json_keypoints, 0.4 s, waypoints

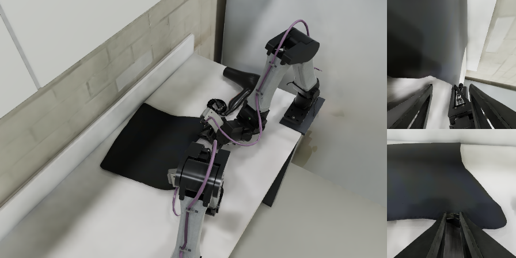R 245 -82 16, 84 7 -54, 10 -100 2, 20. L 215 51 35, 80 -48 -36, 30 -20 93, 56. Camera -146 564 974, 35 -52 -78, -83 -56 0
{"right": {"points": [144.5, -90.4, 80.3, 243.3, -62.1, 15.3, 247.2, -101.6, 16.1]}, "left": {"points": [118.5, 108.6, 78.0, 225.9, 43.3, 70.7, 203.4, 58.3, -0.2]}}

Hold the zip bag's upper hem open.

{"right": {"points": [143.9, -89.5, 80.5, 243.4, -70.1, 15.6, 245.5, -90.0, 15.9]}, "left": {"points": [118.5, 108.6, 78.0, 226.0, 43.3, 71.1, 203.2, 58.4, -0.6]}}
